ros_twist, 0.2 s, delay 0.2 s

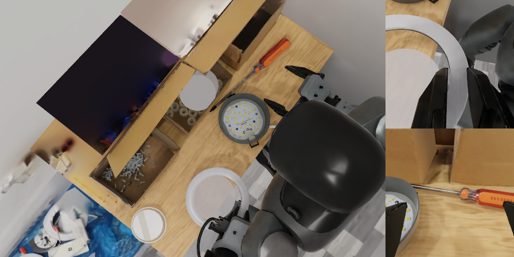R 161 -142 65, 93 16 -34, 16 -99 -2, 82. L 35 117 53, 24 -78 -58, -95 -30 0, 15. Camera 133 164 1010, 11 -11 -99, -73 -69 0

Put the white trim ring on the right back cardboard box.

right_twist: {linear: {x: 0.000, y: 0.000, z: 0.000}, angular: {x: 0.00, y: 0.00, z: 0.00}}
right_gripper: {position: 0.082}
left_twist: {linear: {x: 0.089, y: -0.011, z: 0.128}, angular: {x: -0.23, y: -0.43, z: -0.18}}
left_gripper: {position: 0.000}
